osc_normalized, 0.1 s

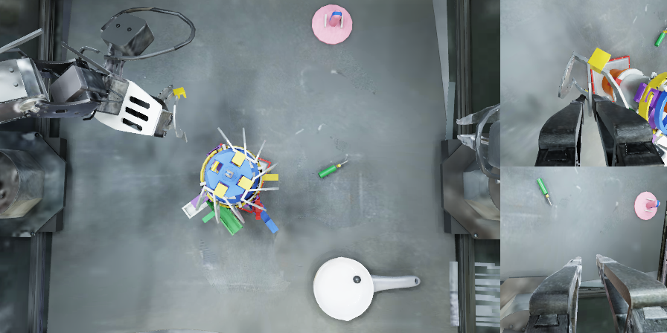R 75 -290 247, 19 41 -89, 96 10 25, 14. L 105 141 171, 6 -43 -90, -41 -83 37, 2. Camera -4 6 721, 6 0 -100, 0 -100 0

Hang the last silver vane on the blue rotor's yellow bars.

[0.000, 0.000, 0.000, 0.000, 0.000, 0.000, 0.53, -0.015, -0.002, 0.037, 0.007, -0.103, -0.129, 1.00]
